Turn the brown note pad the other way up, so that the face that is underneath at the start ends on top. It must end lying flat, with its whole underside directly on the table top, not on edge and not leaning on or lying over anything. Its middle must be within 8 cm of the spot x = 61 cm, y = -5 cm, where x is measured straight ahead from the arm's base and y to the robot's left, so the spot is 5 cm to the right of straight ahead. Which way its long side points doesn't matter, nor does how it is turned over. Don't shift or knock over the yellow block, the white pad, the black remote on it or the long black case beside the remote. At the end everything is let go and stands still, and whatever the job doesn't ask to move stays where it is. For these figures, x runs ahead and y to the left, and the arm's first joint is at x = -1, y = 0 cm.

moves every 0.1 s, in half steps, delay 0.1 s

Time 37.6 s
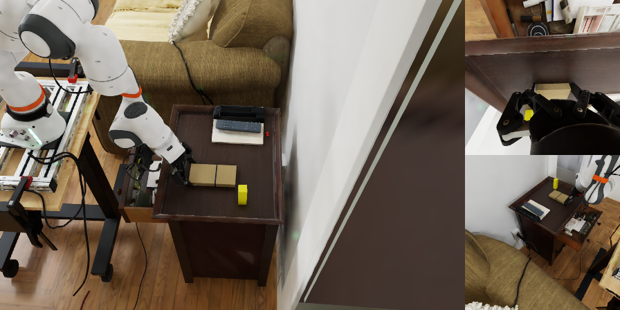C553 R467787441539592495513500599088e400635453

R499496502
R500496500
R500496500
R500496500499500502460
R500496500500500500460
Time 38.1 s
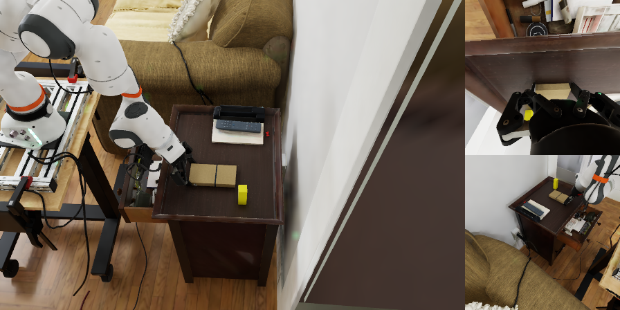C553 R467787441538592495513500599088e400635453

R500496500500500500460
R500498500498500499460
R500498500498500499460
R500498500498500499460
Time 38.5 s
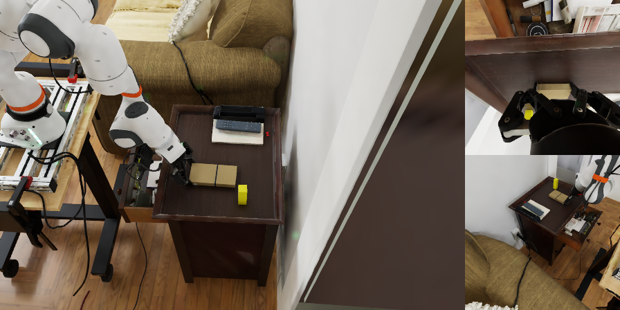C553 R467787441538592495513500599080e400635453

hold
hold
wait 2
R498484496497498500490
R499472494496498505490
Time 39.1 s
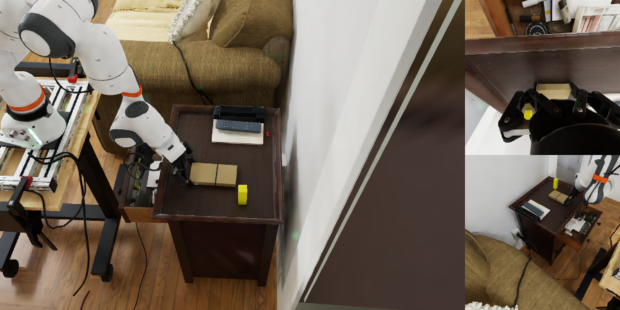C553 R467787441538592495512500599080e400635454

R498446489489490514490
R498426483485482524490
R499412479479474531490
R499406479475470536490
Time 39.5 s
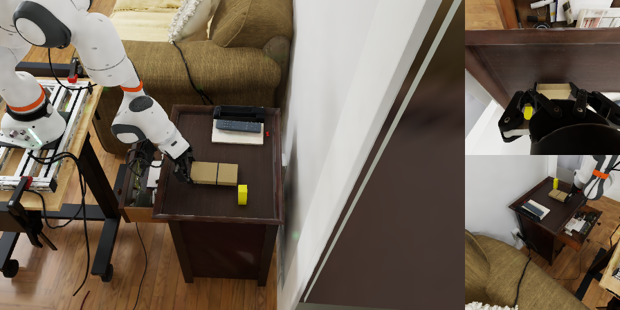C553 R467781439532594493508505600080e397629458

R498412476474468538490
R501422476474468541490
R502432474474466541490
R504440468473466539490
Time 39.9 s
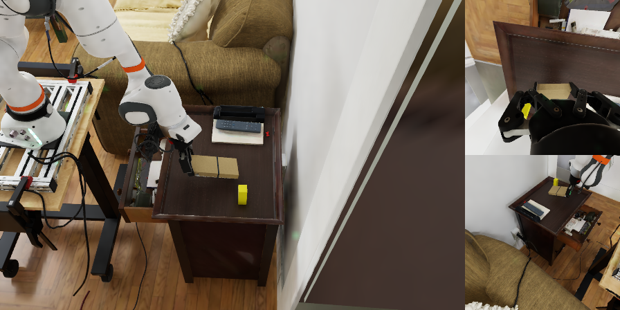C553 R467768437516597484492517598080e390619469

R508446463473466539490
R509450462471466541490
R512452461471466541490
R515454464471466541490
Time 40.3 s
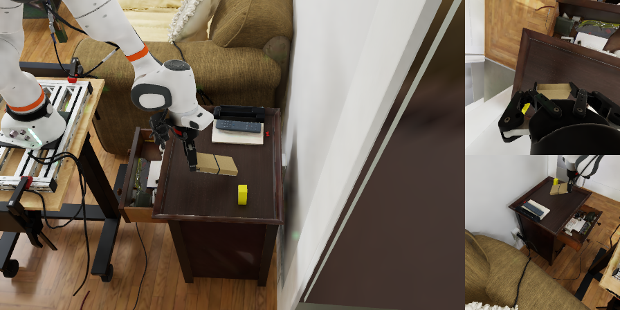C553 R467759434500596473474526593080e387616474

R516456462471466541490
R518460463471466541490
R520464460470466543490
R523472460470466543490
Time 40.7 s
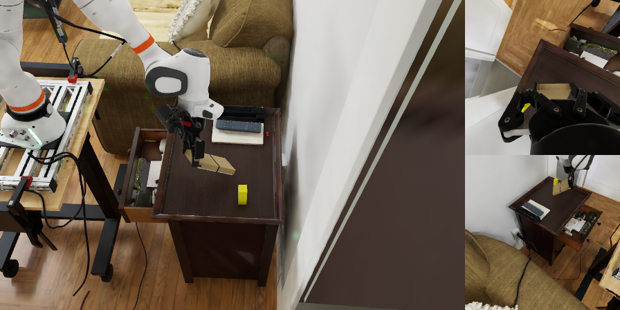C553 R467751431487591460455531584080e387616478

R526480459469466544490
R527486461469466544490
R529490462469466544490
R531492463467468543490
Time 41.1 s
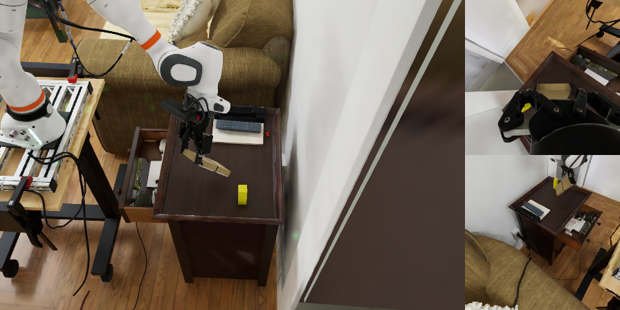C553 R468746428478582447440531573080e389618481

R532494464466468545490
R531496466466468545490
R533502467466468545490
R533504470466470545490
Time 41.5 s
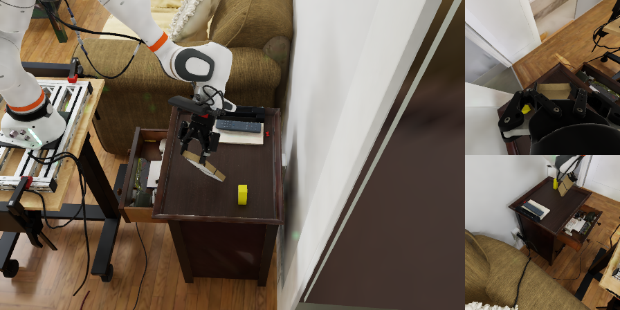C553 R470743425471566431423527557080e394624486

R533508473466470545490
R535512474465472546490
R534518478465472546490
R535522481463472545490
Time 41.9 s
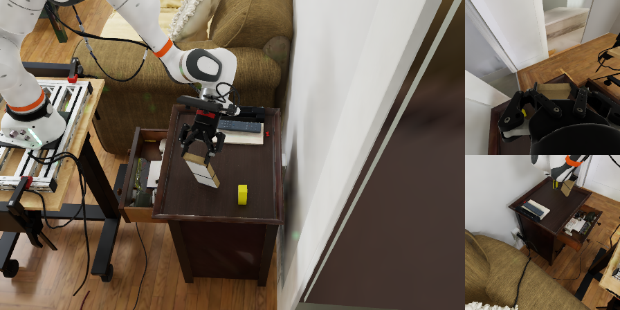C553 R472742423470549418412518543080e399631491

R535528487461474545490
R536532492459476544490
R538538513458482539490
R540542533457486533490
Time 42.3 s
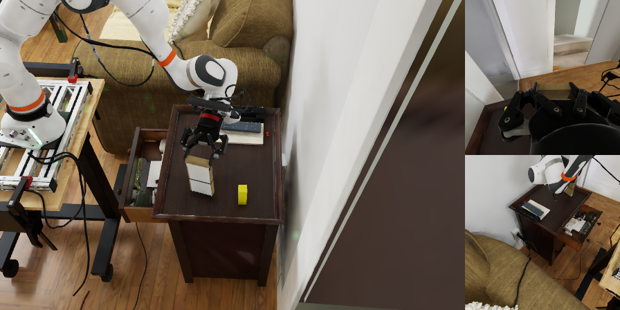C553 R474743422473531409405509531080e403640496

R542548554466492525490
R544552568477494517490
R542560574493496512490
R534568574507500508490
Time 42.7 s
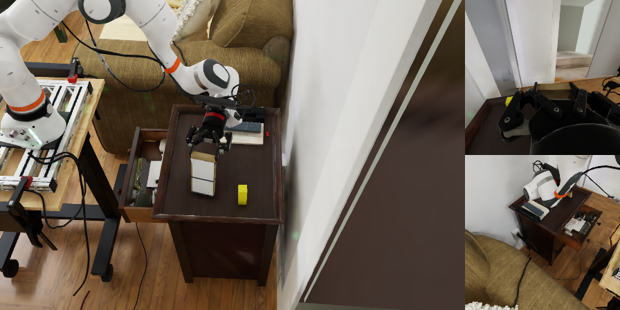C553 R478747431476511404403504524080e407655504

R526580568523504503490
R522596567536504499490
R518610562547504498490
R518624559554502496490
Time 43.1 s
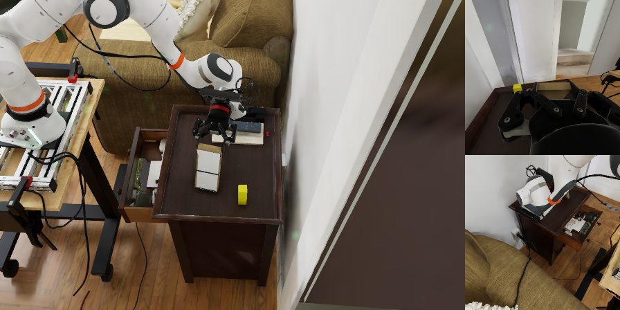C553 R483752442478517404403504523081e407660506

R514634551559502495490
R509640544565502494490
R502636534561504496490
R495630526556504495490
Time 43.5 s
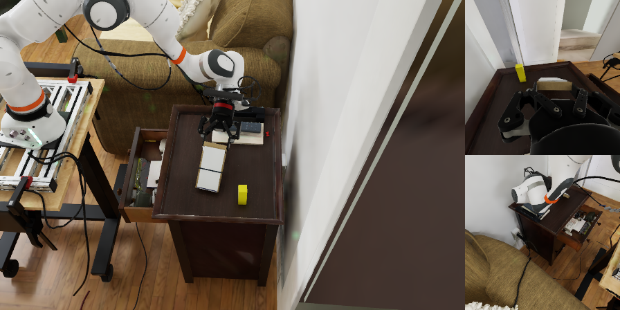C553 R486762451480536409403504523081e408659504

R490618520547504498490
R487608518541502499490
R484594515534502501490
R482584514529502502490
